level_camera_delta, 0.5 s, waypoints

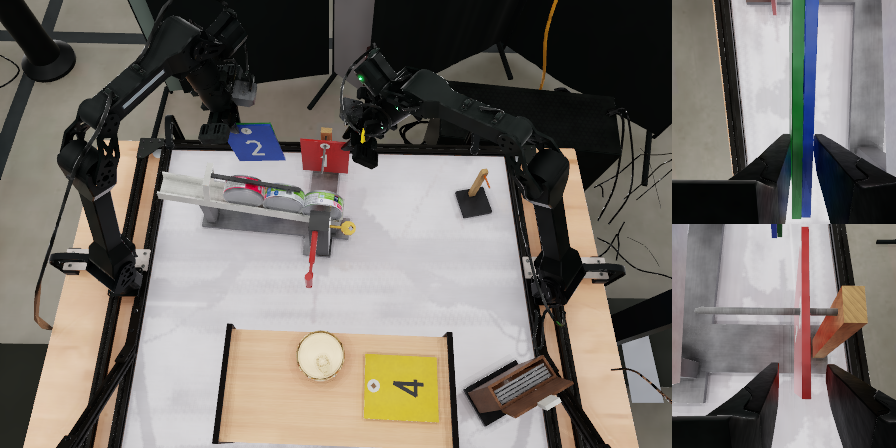R 37 903 590, -56 83 4, 8 0 100, 24. L -195 851 593, 23 97 -4, -9 -2 -100, 10. Camera 1066, 1 92 40, 100 -1 0

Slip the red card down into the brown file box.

R495508501500501500499 L500500500500500500490
